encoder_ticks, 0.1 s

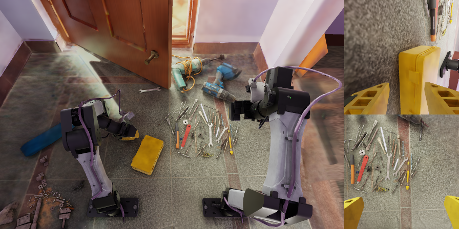R joints -12 78 97 -84 -6 -11, 273 -271 301, 44 1 -90, 1 -100 -1, 94. L joints 13 120 74 -72 48 41, 298 173 52, -14 -80 -59, -19 -56 81, 43. Camera -93 8 873, 53 -1 -85, 0 -100 2
1915,2930,3148,1094,1982,1920,94,2197,3413,2888,1230,2598,2514,43

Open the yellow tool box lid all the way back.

1915,2930,3148,1094,1982,1920,94,2183,3459,2888,1176,2636,2580,44
